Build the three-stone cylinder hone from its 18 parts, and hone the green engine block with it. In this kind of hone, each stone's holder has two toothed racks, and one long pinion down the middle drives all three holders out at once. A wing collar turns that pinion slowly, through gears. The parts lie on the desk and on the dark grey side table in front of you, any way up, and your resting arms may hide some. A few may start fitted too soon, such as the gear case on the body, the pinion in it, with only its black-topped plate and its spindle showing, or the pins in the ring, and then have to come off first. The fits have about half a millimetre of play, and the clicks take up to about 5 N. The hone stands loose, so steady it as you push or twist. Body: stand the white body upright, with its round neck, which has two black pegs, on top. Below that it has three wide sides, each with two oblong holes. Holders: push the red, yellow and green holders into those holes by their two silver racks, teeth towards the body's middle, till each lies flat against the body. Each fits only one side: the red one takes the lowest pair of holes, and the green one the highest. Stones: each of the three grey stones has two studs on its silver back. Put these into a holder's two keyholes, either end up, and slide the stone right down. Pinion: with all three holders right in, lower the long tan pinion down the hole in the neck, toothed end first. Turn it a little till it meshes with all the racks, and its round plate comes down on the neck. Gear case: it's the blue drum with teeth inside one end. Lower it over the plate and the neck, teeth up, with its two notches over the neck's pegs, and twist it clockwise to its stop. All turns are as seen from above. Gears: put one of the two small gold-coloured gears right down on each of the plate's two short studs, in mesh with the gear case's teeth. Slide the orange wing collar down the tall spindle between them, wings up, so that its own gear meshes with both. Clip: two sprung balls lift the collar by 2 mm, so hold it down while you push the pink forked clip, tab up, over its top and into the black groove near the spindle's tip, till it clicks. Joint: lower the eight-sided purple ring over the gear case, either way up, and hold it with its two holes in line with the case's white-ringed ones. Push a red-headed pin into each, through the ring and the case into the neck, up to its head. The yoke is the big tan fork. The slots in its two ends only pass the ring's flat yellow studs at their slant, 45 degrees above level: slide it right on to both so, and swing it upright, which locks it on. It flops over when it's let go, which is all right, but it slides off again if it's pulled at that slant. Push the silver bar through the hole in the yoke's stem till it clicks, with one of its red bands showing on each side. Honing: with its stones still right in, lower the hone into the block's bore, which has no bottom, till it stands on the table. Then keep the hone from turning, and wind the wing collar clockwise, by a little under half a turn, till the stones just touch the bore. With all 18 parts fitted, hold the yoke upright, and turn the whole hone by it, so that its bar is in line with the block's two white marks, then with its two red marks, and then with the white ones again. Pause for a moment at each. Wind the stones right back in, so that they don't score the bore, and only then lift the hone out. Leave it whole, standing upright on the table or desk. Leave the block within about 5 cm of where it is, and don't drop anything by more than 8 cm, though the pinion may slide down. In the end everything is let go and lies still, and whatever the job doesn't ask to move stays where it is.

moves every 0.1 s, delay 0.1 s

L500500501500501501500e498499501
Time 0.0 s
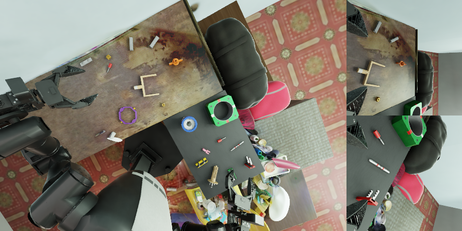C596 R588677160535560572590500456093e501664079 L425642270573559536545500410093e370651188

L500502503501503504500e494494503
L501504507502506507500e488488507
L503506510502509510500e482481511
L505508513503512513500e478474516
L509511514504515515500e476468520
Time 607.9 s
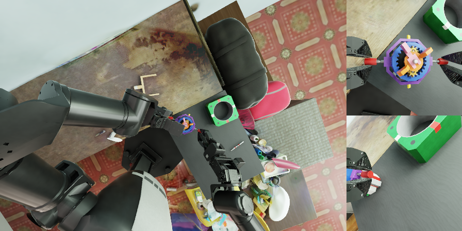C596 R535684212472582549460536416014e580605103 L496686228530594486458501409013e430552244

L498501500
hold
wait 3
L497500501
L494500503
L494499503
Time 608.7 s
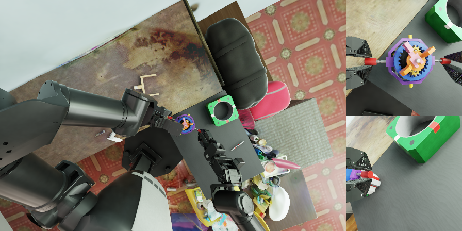C596 R535684212472582549459536416014e580605103 L494686229530595487458500409013e430552244

L495498503
L496498502
L497499502
L498499502
L498499502
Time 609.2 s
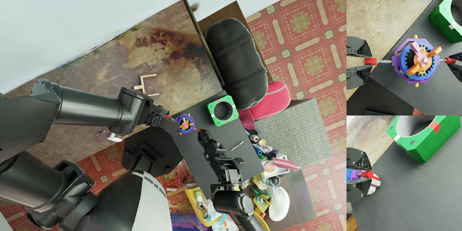C596 R535684212472582549459536416014e580605103 L492686230529595486458500409013e427551244

L498498502499500499490
L498498502
L499498502
L500499501
L500499501
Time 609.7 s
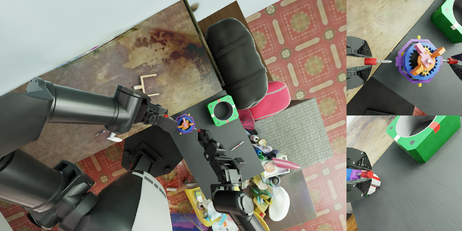C596 R535684212472582549459536416014e580605103 L490686231530594486458499409013e425551245

L500498501
L500498501
L499499501
hold
L502499500
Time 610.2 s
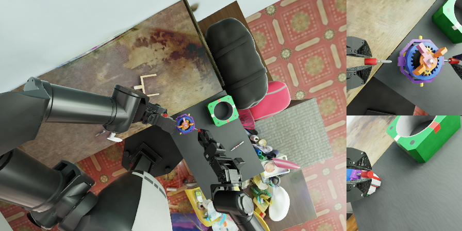C596 R535684212472582549459536416014e580605103 L489686231530594486458499409013e424551245

L504498500
L505498499
L505499499
L504500499
L504500500
L503499500
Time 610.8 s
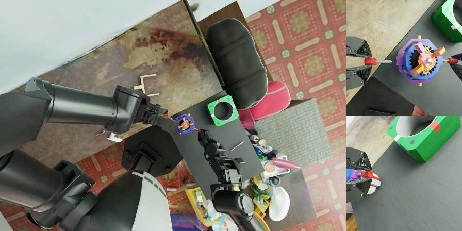C596 R535684212472582549459536416014e580605103 L490685231530594485458499409013e424551244

L503499501
L502499500
L502499500
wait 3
L502502500500500498490
L503503499499500497490
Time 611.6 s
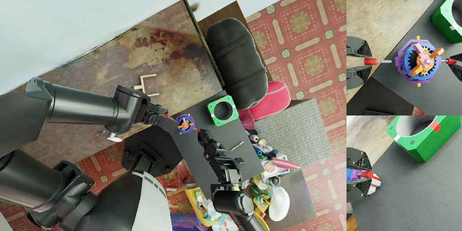C596 R535684212472582549459536416014e580605103 L491685231531594486458500409013e424552245

L501505498
L500505498498499499490
L501503500
L501502500
L501502500
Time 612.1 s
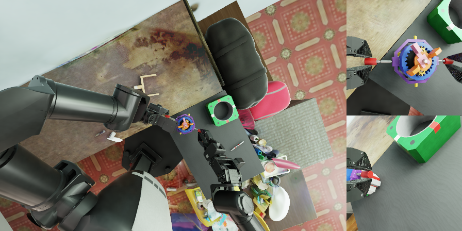C596 R535684212472582549459536416014e580605103 L492686230534593484458499409013e424554246

L502501499
L502501499
L502501500
L502501500
L502500499
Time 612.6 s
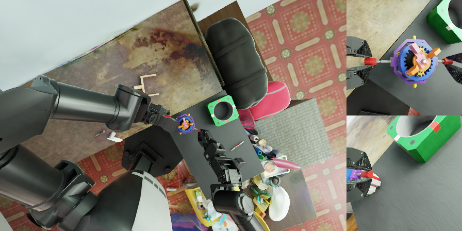C596 R535684212472582549460536416014e580605103 L493687230534593484458499409013e425554246

L502500499
L502500499
L502501499
L502501500
L502501500
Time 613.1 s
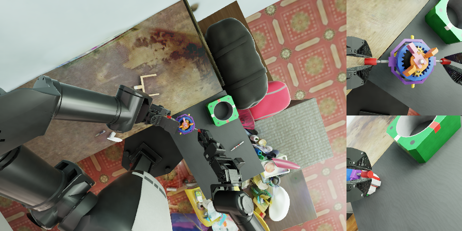C596 R535684212472582549460536416014e580605103 L494687229534593484458499409013e426554246

L502500499
L502500499
hold
hold
hold
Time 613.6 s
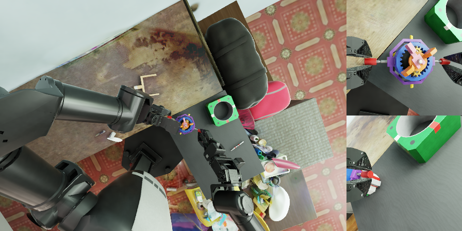C596 R535684212472582549460536416014e580605103 L495687229533593484459499409013e427554246

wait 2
L501499499
L502497499
L502496500
L502495500501501501490
L503497499
L505498498
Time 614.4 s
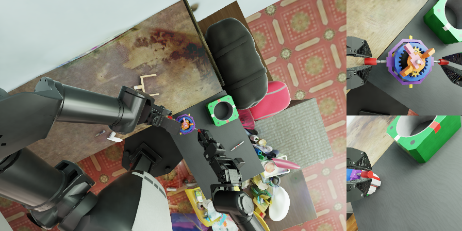C596 R535684212472582549460536416014e580605103 L495686229533593485458500409013e427553245

L504499499
L504499498
L504499498
L505499497
L504500498
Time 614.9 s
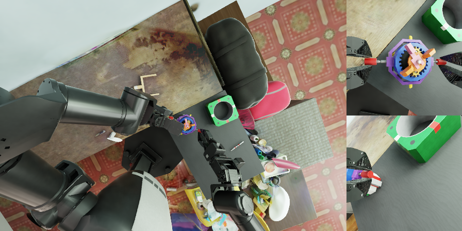C596 R535684212472582549460536416014e580605103 L497685228532593485458500409013e429553245

L504500498
L504499498
L504499498
L504499498
L504499498
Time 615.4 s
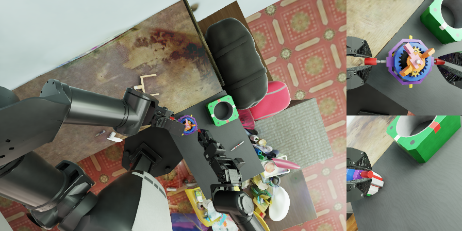C596 R535684212472582549459536416014e580605103 L498686228532593485458500409013e430553245

L504499499
L504499499
L504499498
L504499498
L504499498
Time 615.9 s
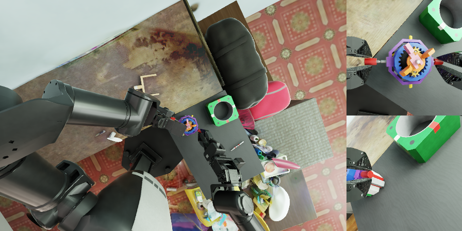C596 R535684212472582549459536416014e580605103 L499686227532594485458500409013e431553245

L504499498
L505499498
L505498498
L505498498
L503499499
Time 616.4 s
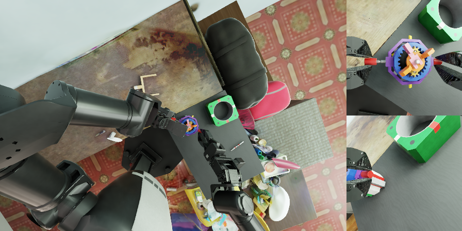C596 R535684212472582549459536416014e580605103 L500686227532594485458500409013e432553244

L502499499
L502499499
L502499499
L502499499
L502499499
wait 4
L498500501
L494501503
L491501504
L489502505
L488503505
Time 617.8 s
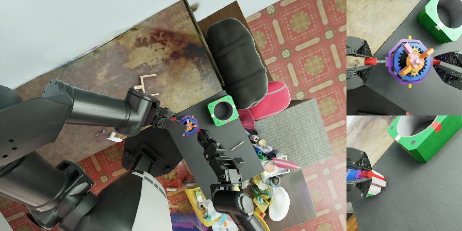C596 R534684212471582549460536416014e580605103 L500685227534593484457500410014e431553245

R502501499 L486504505
R502501499 L486504505500499501490
R503501499 L485505506
R502501499 L486505505
R502501499 L488505504500498503490
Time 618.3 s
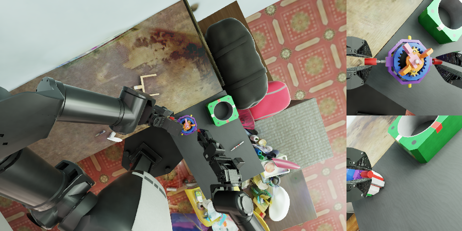C596 R534684212471582549460537416014e580605103 L498685228535592484457501410014e427553246

L488505504
L488505505
L487505505
L487505504
L487505504
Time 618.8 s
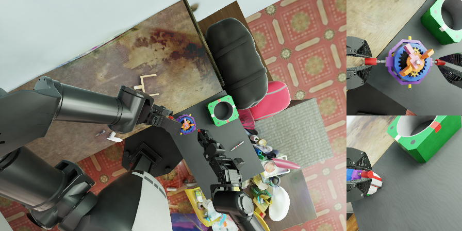C596 R535684212472582549460536416014e580605103 L496685229535592484458500409014e426553246

L488505504
L488505504
L489504503
L489504503500499502490
L489505503
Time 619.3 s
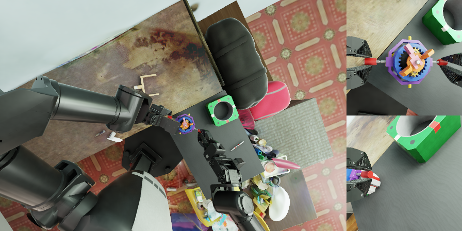C596 R535684211472582549460536416014e580605103 L495686229535592484458500409014e425554246

L488505504
L488505504
L488504503
L489504503
L490504503
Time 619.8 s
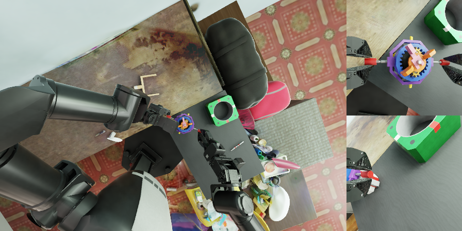C596 R535684211472582549460536416014e580605103 L493686230535592484459500409013e423554246

L490504503
L490504503
L491504502
L492504502
L492504501
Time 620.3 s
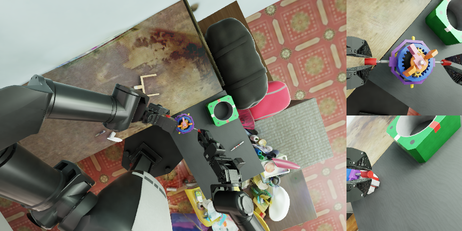C596 R535684211472582549460536416014e580605103 L493686230535592484459500409013e423554246

L492504501
L495502501
L497501501
L498501501
hold
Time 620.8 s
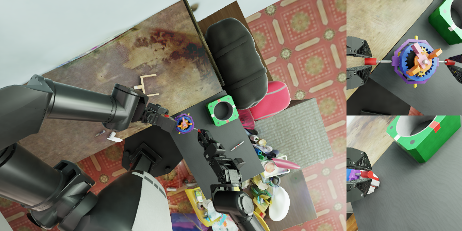C596 R535684211472582549460536416014e580605103 L491687231534593484459500409013e422554246

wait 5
L501500501497502498490
L502500501496503496490
L502501503497501497490
L501501500
L503500500
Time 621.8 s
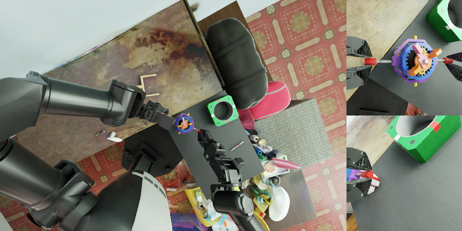C596 R535684211472582549460536416014e580605103 L491687231536591480456497410013e420556248

L503500499
L504499499
L504499498
L504499499
L504500499
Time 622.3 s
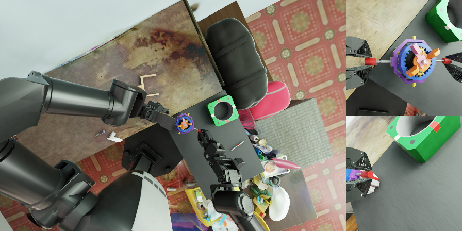C596 R535684211472582549460536416014e580605103 L492687231536591479456497410013e420556248

L504500499
L504500499
L504499499
L504499499
L503500499
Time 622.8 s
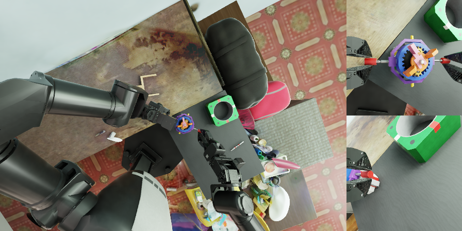C596 R535684211472582549460536416014e580605103 L493687230536591479456497410013e421556248

L502500500
hold
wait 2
L502499499500499500490
L502498499
L502497498501500501490
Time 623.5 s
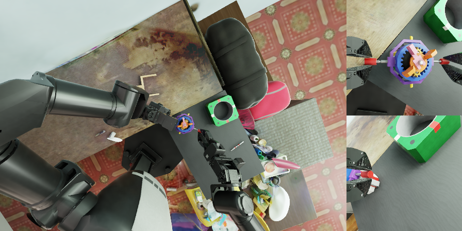C596 R535684211472582549460536416014e580605103 L494687230536591480457497410013e422556247

L502495498502500502490
L504495498503500502490
L505495499
L506497498
L505498498
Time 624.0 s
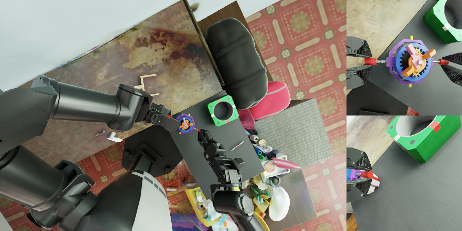C596 R535684211472582549460536416014e580605103 L495685229534593482457498410013e425554246

L505499498
L505499498
L505499498
L505499498
L505499498
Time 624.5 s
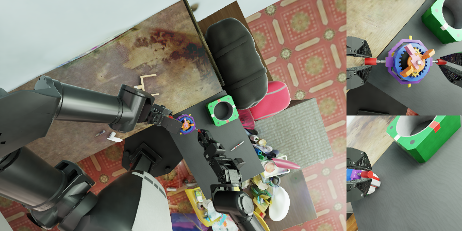C596 R535684211472582549460536416014e580605103 L496685229534593483457498410013e427553246

L505499498
L504499498
L504499498
L504499498
L504499498
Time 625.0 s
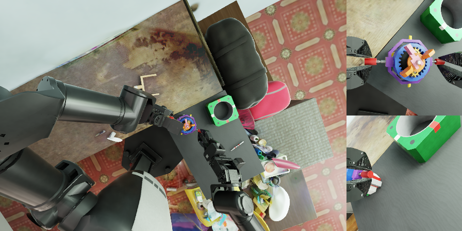C596 R535684211472582549460536416014e580605103 L497685228533593483457498410013e428554246

L505499498
L505499498
L505499498
L504499498
L504498498
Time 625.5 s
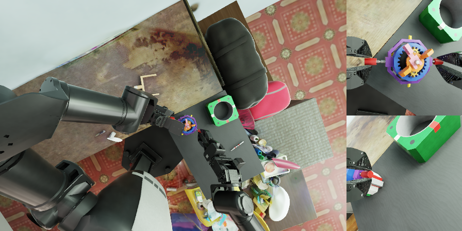C596 R535684211472582549459536416014e580605103 L498686228533593483457498410013e429554245

L504498498
L504499499
L503499499
L503499499
L503498499
L503498499
L502499500
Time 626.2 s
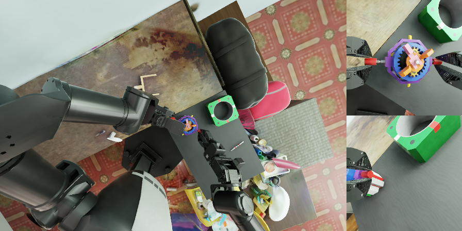C596 R535684211472582549459536416014e580605103 L499686227533593483457498410013e430554245

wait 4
L497500501
L493501503
L494501502
L491503503
L489503504499500501490
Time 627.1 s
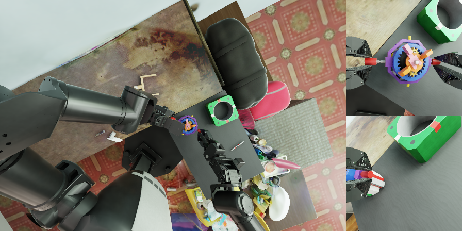C596 R535684212472582549460536416014e580605103 L499685228535592482457499410013e428554246

L487504505
L488504505
L488504504499499501490
L488504503
L488504503
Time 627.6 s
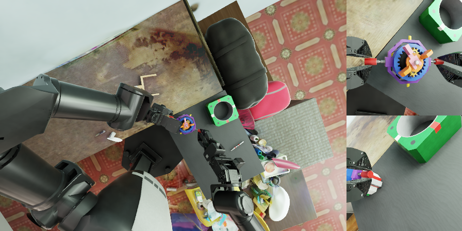C596 R535684212472582549460536416014e580605103 L496685229536591481457498410013e425554246

L491504502
L491504502
L491504502
L490504503500500501490
L490504502
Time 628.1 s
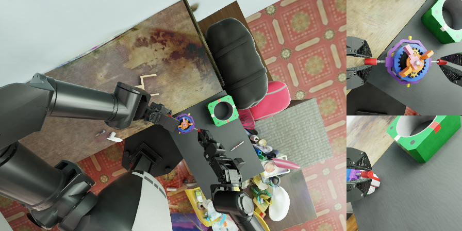C596 R535684212472582549460536416014e580605103 L495686230536591481457499410013e423555247

L490504502
L491503501
L491503501
L492503501
L493503501
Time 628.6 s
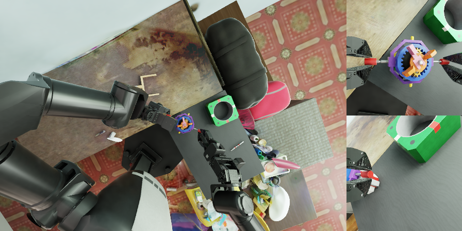C596 R535684212472582549460536416014e580605103 L493686231537591481456499410013e421555247

L493503501499500501490
L492503501
L492503502
L493503501
L493503501
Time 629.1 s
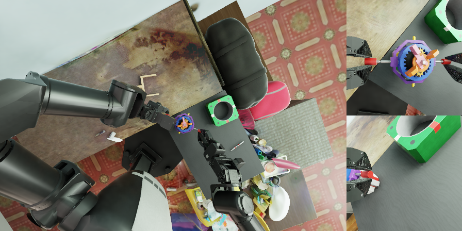C596 R535684212472582549460536416014e580605103 L492686231537591480456498410013e420555247

L493503501
L493503501
L493503500
L494503500
L495502500
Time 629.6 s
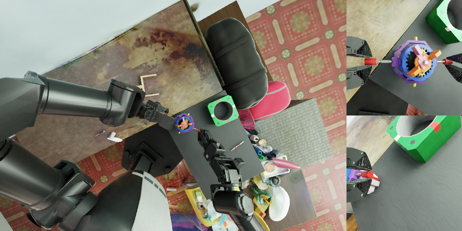C596 R535684212472582549460536416014e580605103 L491686232537591480456498410013e419556247

L495502500
L495502500
L496502500
L498501499
L498501500
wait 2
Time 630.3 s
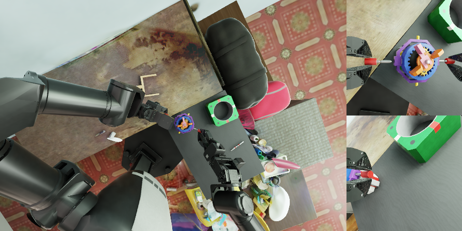C596 R535684212472582549460536416014e580605103 L490687232536591480457498410013e419556247

hold
hold
R498500501499501499490
R496500501499502497490
R492498504
R492497504
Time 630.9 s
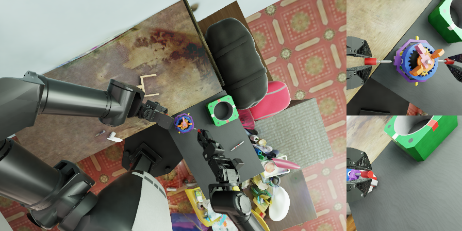C596 R534685211475584548459536416014e580605105 L490687232536591480457498410013e419556247

R494497504
R492497504
R493497504
R493498503
R493498504
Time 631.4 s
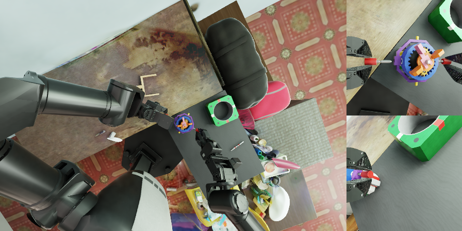C596 R532685212475584549459536417014e580606107 L490687232536591480456498410013e419556247

R493498503
R495498502
R496499501
R496499501
R497499501
